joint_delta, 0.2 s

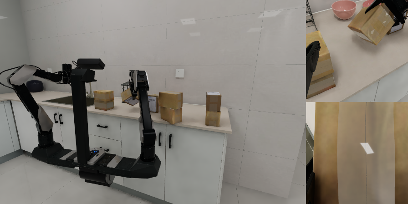R joints 29 125 -123 43 2 83, 465 -86 143, 60 37 -71, -57 -43 -71, 78. L joints -25 69 -50 -16 -17 4, 286 155 280, 74 -67 -8, -67 -74 -1, 106. Camera -737 -523 371, 95 20 -22, 21 -98 0

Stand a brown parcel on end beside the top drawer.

R491489497494532582484 L444527525425576521500
